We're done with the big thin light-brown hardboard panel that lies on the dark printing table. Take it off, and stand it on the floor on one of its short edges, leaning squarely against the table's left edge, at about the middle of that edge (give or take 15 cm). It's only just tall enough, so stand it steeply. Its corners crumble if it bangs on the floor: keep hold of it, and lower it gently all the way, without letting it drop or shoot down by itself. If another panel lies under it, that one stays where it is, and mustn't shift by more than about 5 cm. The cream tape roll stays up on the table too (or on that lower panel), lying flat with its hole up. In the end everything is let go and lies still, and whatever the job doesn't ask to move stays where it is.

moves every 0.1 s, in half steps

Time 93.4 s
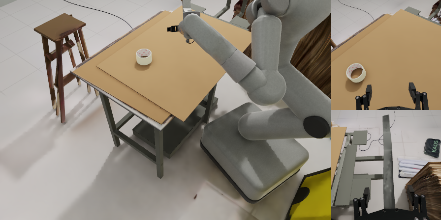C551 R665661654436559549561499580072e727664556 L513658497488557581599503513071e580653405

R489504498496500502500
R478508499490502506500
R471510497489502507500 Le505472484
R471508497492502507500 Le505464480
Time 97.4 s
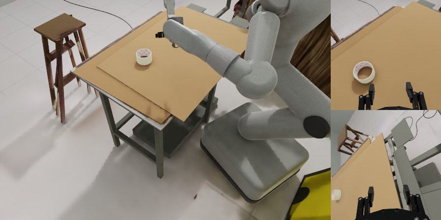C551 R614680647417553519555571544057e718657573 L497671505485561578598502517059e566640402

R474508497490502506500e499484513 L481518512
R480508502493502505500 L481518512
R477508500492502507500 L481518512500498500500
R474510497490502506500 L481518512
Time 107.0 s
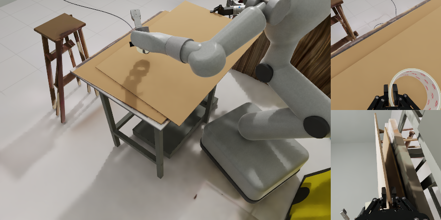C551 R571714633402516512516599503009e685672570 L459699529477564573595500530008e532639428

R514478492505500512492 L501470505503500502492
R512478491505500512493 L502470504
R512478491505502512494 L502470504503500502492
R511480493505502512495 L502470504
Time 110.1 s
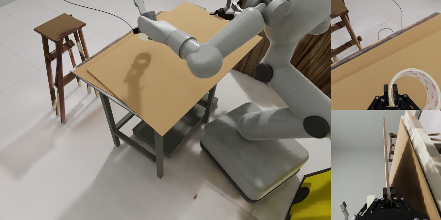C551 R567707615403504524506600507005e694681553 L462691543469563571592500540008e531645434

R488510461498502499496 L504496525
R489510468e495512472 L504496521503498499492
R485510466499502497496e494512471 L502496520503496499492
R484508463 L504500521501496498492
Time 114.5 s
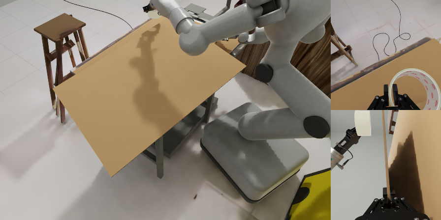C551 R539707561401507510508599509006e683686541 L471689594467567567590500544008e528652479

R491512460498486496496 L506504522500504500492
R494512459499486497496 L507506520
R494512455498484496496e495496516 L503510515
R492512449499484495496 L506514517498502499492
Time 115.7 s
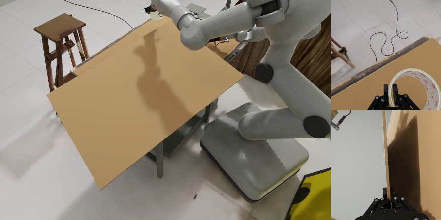C551 R536707545402511485509599511006e680684547 L473696602469567567591501541008e530651487

R497510450499484495496 L505522507498502499492
R498512452499484495496 L504524505
R498512452500484496496e488494514 L502524504
R498512452499484495496 L503526502
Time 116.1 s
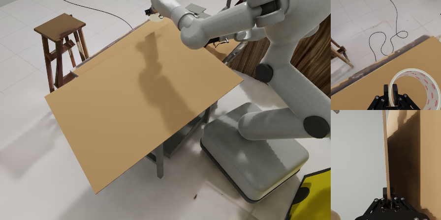C551 R535707538404512476510599511006e678684549 L474700603470568567592501540008e530652489

R499512451499482495496 L504530500
R499512453500484496496 L503530502
R499512451500484496496 L503528502
R499512451499484495496 L504528500
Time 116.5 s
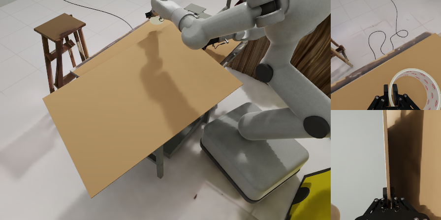C551 R534707532407513467510599512005e675683551 L474705603470568567592501540008e531653490

R499512453499484495496 L504528500497500498492
R499512453498484496496 L504530500
R499512453498484496496 L503524502
R501510454500486496496 L503522502
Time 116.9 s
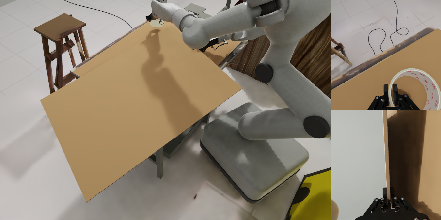C551 R533707527410514459510599513005e672682552 L474710603470569566592501540008e532653491

R501508459500488496496 L503522502
R501508462499488497496e486492513 L504522500
R501510462498488496496e485492514 L503520499
R502510469500488496496 L504518500
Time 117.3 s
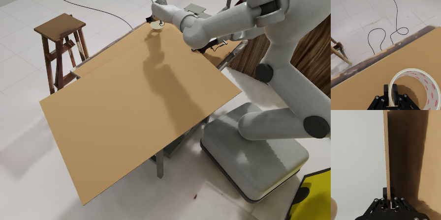C551 R533707522413515454510599513006e669681554 L474713604470569566592501540008e533654492

R502510469500490496496 L504518500
R503508467499490497496 L503516502
R503510467499490497496 L503516499
R503510471499492497496 L502512501
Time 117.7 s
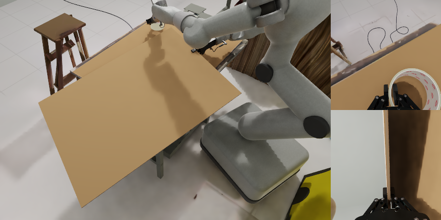C551 R532707520414516451510599514006e667680554 L474716604470569566592501540008e534654493

R503508471499492497496 L502510501
R505508471499492497496 L503510502
R504508472499492497496e491492511 L503508502
R504510472499492497496e490492513 L503508502
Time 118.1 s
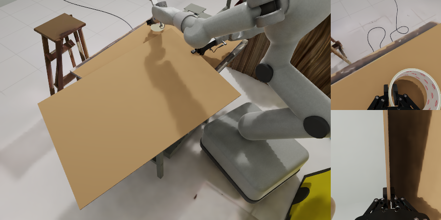C551 R532707517416516448510599513006e666679555 L475717604470569566591501540008e534654494

R505510480500494496496 L502508501
R504510481500494496496 L502508501
R506510478499494497496 L502506501
R504510477499494497496 L503506502
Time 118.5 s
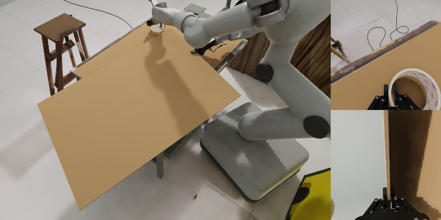C551 R532707517417516447511598514006e665678556 L475718604470569566591501540008e535654494

R505510475499494497496 L503506502
R505508475499494497496 L502506501
R505510475499494497496e493494508 L502506501498502499492
R505510475499492497496e491492511 L502506501
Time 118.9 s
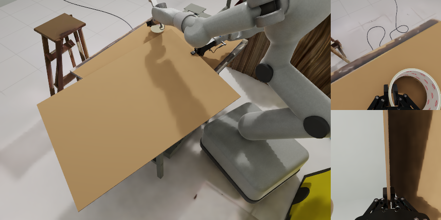C551 R531707515418516445510599513006e664678557 L475719604471569566592501540008e535654495

R507510481501492498496 L502504501
R506510482499494497496 L502506501
R505510480 L503506502
R505510480 L503504502500500500524
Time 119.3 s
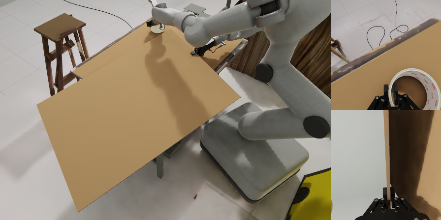C551 R531707514419516444510599514006e663677558 L475720604471570566592501540010e535654496

R506510482 L502502501500500500524
R506510482 L502504501500500500519
R506510482 L503504499
R505508487
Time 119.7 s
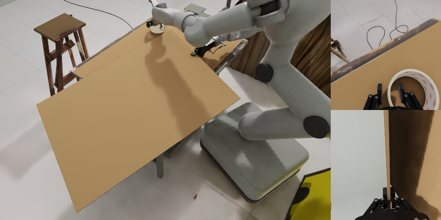C551 R532708513420516443511599514006e663677558 L475720604471569566592501540031e535654496

R504506493
R502504497
R501504498
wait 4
L500488500
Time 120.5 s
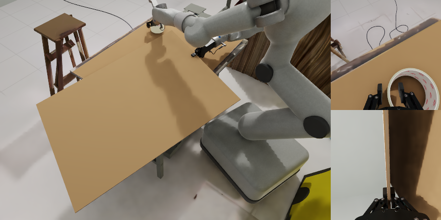C551 R532708512420517442511599513005e663677557 L475720604471570566592501540031e535654495

L500476500
L501468503
L502470501
L502470501
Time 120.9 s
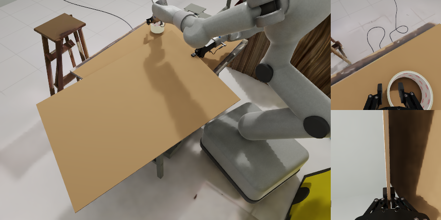C551 R532708512420517442511599513005e663677557 L475714604471570566592501540031e534654493

L500470500
L502470501
L500480500
L504480498500502504500
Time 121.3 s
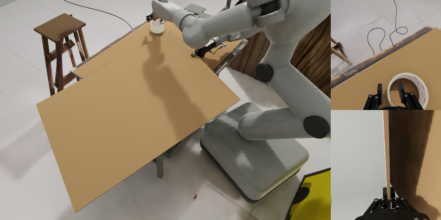C551 R532708512420517442511598513005e663677557 L475709604471570566592501540031e532653491

L508478493497502505500
L513474494499504506500
L513474494499504506500
L511476493497504505500
